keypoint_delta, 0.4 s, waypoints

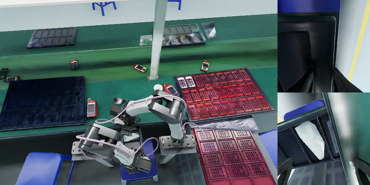R -65 921 302, -1 100 -9, 22 9 97, 89. L -41 994 100, 0 100 0, 12 0 -99, 26. Camera 938, -1 85 53, 100 1 0

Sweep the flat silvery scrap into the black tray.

R499497470498490480502506486 L500500500497500526503500475
